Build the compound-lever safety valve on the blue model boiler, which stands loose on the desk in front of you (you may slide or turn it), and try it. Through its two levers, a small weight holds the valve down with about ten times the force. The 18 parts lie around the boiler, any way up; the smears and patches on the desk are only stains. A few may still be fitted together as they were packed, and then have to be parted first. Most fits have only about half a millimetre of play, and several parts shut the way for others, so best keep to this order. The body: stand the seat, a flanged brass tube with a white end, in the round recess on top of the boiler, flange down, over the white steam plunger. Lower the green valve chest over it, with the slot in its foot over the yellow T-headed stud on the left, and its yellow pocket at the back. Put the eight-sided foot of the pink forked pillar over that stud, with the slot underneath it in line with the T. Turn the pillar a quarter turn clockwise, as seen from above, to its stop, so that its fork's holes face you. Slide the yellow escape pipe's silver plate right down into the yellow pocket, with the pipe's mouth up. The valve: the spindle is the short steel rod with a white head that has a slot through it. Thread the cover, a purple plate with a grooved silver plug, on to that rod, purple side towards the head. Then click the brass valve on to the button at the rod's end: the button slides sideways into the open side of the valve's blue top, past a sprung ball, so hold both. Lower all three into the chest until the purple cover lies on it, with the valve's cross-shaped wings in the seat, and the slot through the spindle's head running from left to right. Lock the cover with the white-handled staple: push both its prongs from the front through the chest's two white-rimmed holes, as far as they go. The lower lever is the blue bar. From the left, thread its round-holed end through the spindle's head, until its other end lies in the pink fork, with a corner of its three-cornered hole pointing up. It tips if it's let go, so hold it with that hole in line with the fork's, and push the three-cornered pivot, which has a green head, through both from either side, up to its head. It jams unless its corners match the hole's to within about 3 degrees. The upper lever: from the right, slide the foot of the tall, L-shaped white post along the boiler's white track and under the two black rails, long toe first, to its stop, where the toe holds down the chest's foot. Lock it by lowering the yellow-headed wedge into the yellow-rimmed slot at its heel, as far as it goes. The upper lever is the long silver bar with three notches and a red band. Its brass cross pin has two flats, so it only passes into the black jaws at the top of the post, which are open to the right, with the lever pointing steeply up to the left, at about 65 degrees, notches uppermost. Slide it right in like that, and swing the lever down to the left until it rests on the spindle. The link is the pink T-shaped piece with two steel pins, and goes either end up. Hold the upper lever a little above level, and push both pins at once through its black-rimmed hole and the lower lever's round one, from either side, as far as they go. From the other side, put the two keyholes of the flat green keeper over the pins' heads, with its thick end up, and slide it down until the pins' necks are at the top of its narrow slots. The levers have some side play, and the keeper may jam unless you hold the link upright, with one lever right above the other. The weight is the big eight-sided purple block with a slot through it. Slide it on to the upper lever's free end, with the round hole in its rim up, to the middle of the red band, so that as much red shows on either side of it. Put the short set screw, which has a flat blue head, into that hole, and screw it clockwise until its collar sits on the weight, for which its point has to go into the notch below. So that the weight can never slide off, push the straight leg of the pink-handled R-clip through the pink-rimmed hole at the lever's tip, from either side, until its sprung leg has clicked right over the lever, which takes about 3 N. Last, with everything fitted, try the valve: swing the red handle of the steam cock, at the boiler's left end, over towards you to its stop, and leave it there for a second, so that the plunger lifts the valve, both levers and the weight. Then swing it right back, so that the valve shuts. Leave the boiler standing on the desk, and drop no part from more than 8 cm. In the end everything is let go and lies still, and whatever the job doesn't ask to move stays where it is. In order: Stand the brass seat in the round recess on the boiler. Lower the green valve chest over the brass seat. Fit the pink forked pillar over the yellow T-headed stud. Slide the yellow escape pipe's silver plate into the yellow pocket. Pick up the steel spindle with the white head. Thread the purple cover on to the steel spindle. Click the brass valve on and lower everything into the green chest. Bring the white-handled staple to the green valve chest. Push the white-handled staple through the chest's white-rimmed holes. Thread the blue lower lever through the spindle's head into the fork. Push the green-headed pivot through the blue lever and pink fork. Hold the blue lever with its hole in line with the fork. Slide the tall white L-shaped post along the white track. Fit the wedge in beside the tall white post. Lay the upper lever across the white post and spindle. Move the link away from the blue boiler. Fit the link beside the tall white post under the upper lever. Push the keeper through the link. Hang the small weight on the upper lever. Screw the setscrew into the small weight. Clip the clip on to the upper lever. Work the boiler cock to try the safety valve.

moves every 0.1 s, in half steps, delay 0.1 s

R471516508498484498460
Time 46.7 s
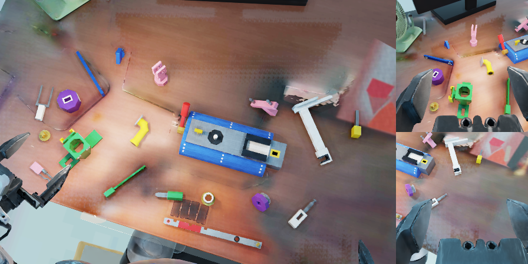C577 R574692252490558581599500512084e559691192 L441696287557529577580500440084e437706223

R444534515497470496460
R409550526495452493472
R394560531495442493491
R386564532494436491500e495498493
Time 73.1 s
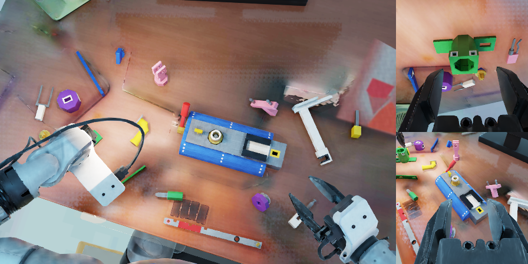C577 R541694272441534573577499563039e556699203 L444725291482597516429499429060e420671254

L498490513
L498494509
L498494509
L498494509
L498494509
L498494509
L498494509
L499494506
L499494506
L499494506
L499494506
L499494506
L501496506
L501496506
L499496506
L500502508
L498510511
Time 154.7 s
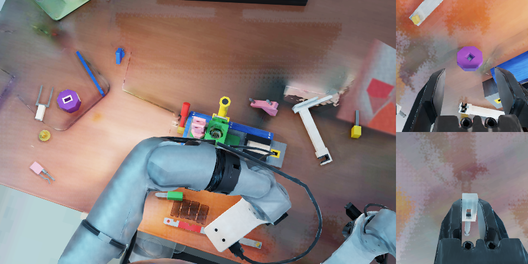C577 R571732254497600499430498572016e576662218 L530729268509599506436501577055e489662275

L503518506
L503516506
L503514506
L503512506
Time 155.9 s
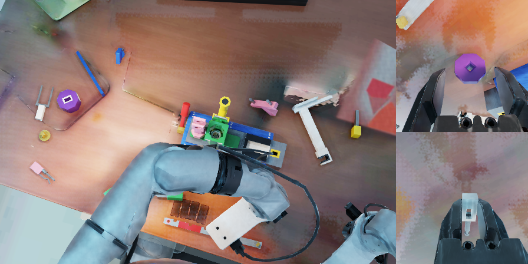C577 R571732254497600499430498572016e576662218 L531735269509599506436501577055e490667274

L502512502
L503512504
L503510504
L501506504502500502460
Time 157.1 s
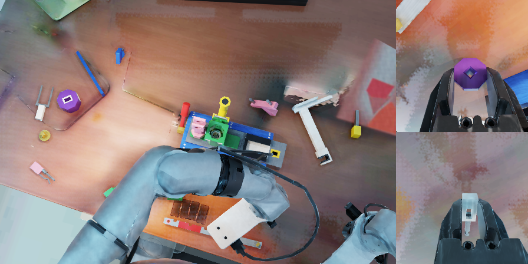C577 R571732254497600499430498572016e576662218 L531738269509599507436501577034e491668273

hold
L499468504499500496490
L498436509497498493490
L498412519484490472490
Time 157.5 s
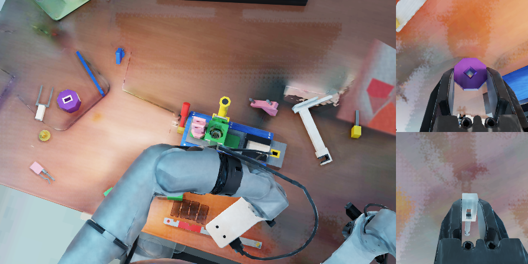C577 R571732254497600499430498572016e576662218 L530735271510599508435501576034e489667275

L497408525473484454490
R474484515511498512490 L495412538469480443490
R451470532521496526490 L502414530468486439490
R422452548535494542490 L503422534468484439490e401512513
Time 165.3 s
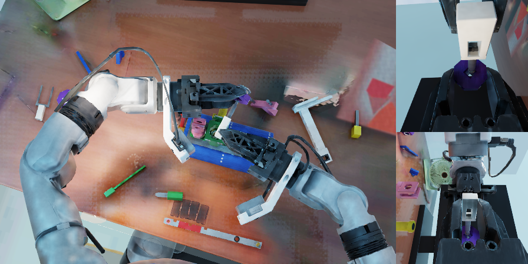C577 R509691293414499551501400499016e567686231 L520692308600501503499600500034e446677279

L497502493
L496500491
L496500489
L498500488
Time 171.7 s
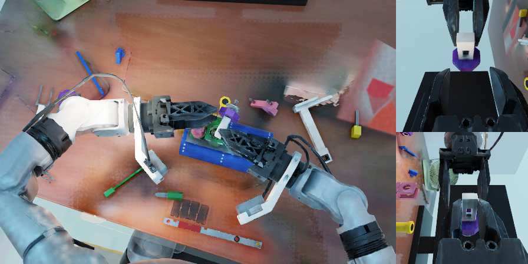C577 R509691293414498550501400499016e567686231 L507693301600498509503600496040e433676270

L438520496474456460500
L439520500471450455500
L437520502471448457500
L435524500471448457500
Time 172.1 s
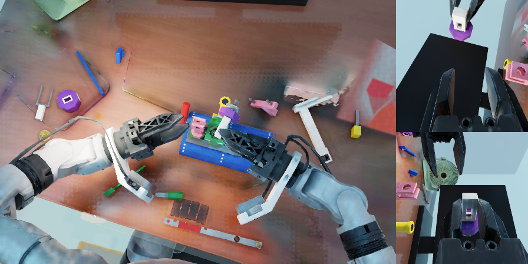C577 R509691293414498550501400499016e567686231 L495699300590480538528594482034e425680261

L433526501470448459500e487534452
L431530499468448459500e491536453
L431528499469448457500
L431526499471448457500
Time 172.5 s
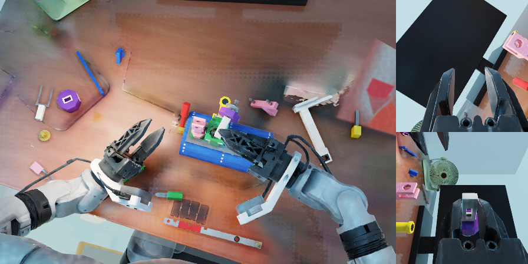C577 R509691293414498550501400499016e567686231 L482704300566471570557580479034e423686252

L430534495467450457500
L429536493465450458500
L431538491465450458500
L433538489465450458500
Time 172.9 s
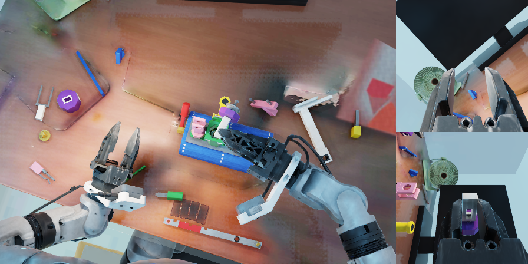C577 R509691293414498550501400499016e567686231 L469709301532474591580558489034e423690246

L431540489465450456500e503524453
L431540489465450456500e504522448
L431536491467450456500
L435534492467452457500
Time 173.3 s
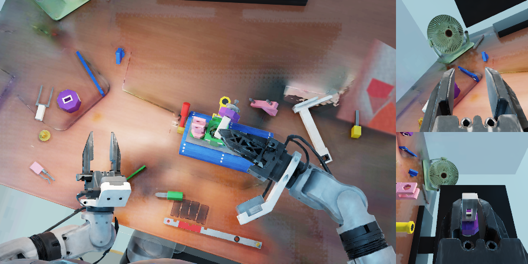C577 R509691293414498550501400499016e567686231 L458716299499489599592538505034e424694239

L435538488465450456500
L434542484465450456500e504508467
L434544484465450456500e503508465
L434542486465450458500
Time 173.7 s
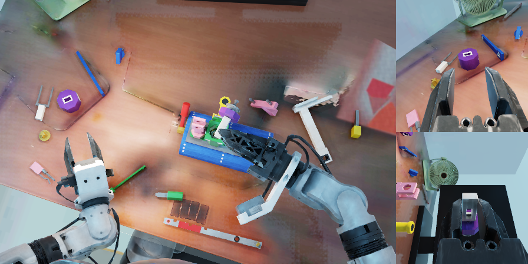C577 R509691293414498550501400499016e567686231 L445722299468513594594517530034e424695236

L435536490467452457500
L444536486468456461500
L450534485471462467500e498500492
L473522489482478481500e502504489
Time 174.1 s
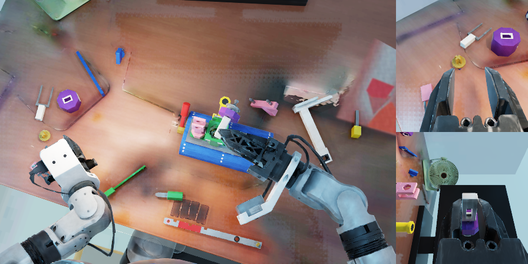C577 R509691293414498550501400499016e567686231 L432729297447544573581501559034e424695234

L488510492492492491500
L499502496
L503502495
L503500495
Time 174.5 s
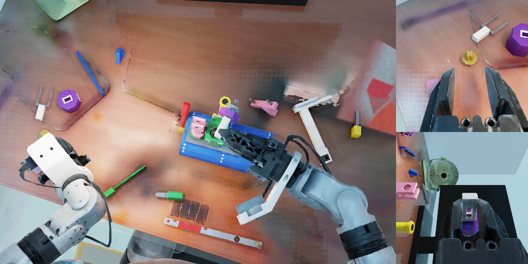C577 R509691293414498550501400499016e567686231 L429731296445551566576499565034e424695233

L503500495
L503500493
L503500493
L501500496
L501500496
L501502496
L501502496
L501502496
L501502496
L501500494
L501500496
L503500495
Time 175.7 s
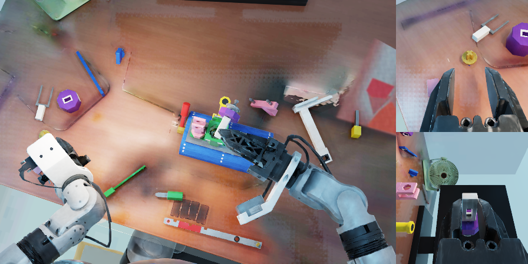C577 R509691293414498550501400499016e567686231 L429732296445552566576499565034e424695233

L504500497
L504500497
L504500497
L504500497
L504500497
L504500497
L504500497
hold
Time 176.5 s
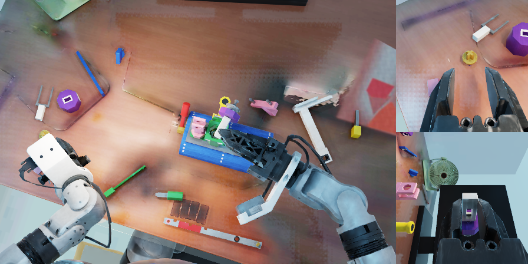C577 R509691293414498550501400499016e567686231 L429731296445551566577499564034e424695233

hold
hold
hold
hold
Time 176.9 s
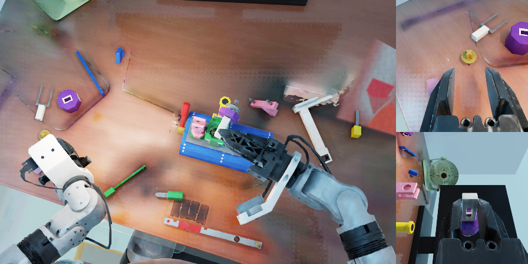C577 R509691293414498550501400499016e567686231 L429731296445551567577500564034e424695233

hold
L495504505
L492508510
L489512514
L487510515
L487508515
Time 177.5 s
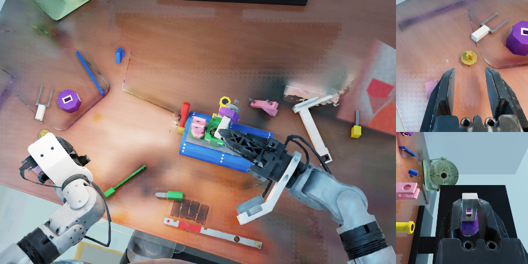C577 R509691293414498550501400499016e567686231 L428733297446551567578500563034e424696233

L488508512
L490506512e508510500
L490506510500496500500e508510500
L490504510
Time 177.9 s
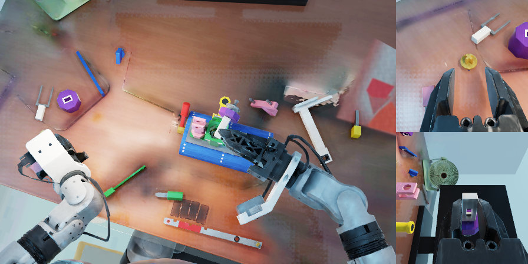C577 R509691293414498550501400499016e567686231 L427735299446552566577500564034e425696234

L488502512
L490504512
L490506510
L492504510
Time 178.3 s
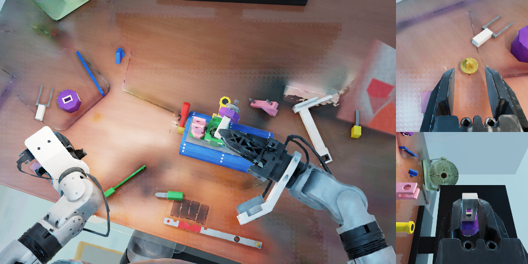C577 R509691293414498550501400499016e567686231 L426735300445551566577500564034e426697234

L492504510
L492504510
L492504510
L492504510
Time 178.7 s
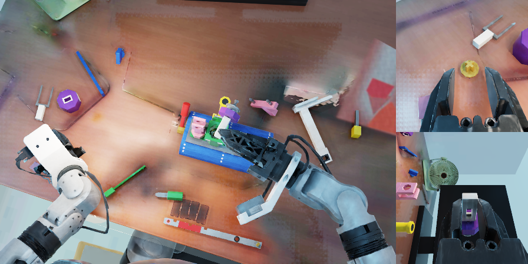C577 R509691293414498550501400499016e567686231 L425736301445551566577500564034e426697235

L492504510
L493502507500498500467
L495500505500498500467
L496500503500498500481
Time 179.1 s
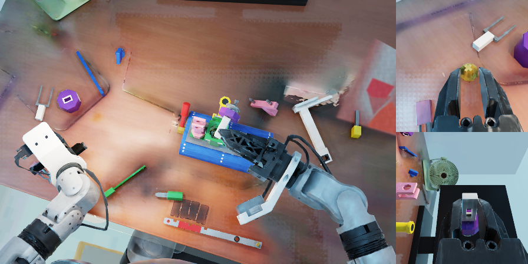C577 R509691293414498550501400499016e567686231 L424737302445551566577500564020e426698235

L496502501500500500491
L496502501500500500492
L496502501500500500492
L496502501
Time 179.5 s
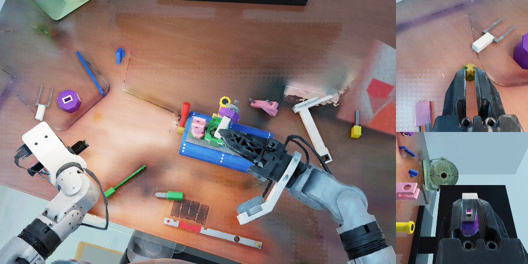C577 R509691293414498550501400499016e567686231 L424737303445551566577500564010e426698235

L496502501
L496502501
L496502501
L496502501
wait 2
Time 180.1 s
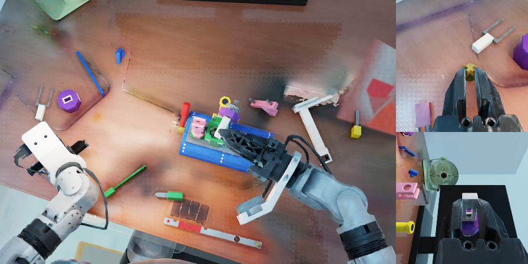C577 R509691293414498550501400499016e567686231 L424737303445550567577500564010e426698235

hold
hold
R504506501509496484490 L508470498497504496492
R511512502519492470490 L516438499497510494492
R517522503529488452490 L558426503499534484492
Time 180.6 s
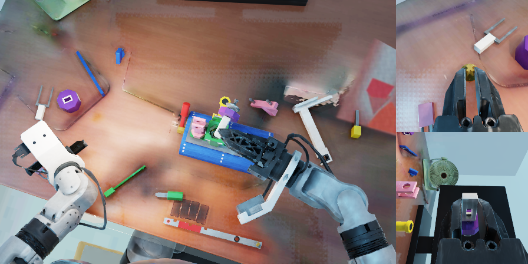C577 R509691294413501549497400496016e568685232 L424735302445552566578501563010e425696236

R523528504534488443490 L591432509499552472492
R523530504537486438490 L612444509497564466492
R525530505537486438490 L616446508497568464492
R523530504537484438490 L615446506497568464492
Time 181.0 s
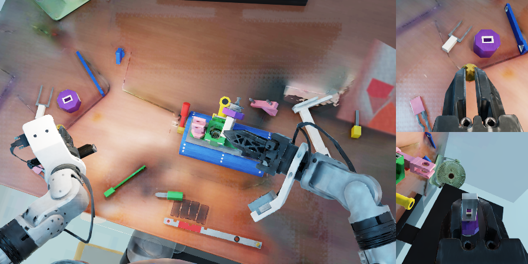C577 R512695294412520544466410474016e569679235 L437725303474560576592492538010e418684236

R525532503537484438490 L615442506497568466492e487452509
R525530505537484438490 L615442506497566464492e494464513
R528530507539486437490 L613442504495568466492
R526524507534488444490 L609444503496568468492
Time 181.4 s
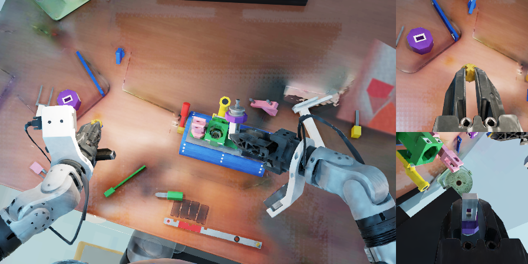C577 R515699294418539542444431454016e570675236 L454717304513564576597475504010e416676237

R522520508531490451490 L604444502495566466492
R516512509519494470490 L602444502495564466492e529584543
R511506506509498486490 L599452497492566469492
R509502506503502495490 L593466488488570478492
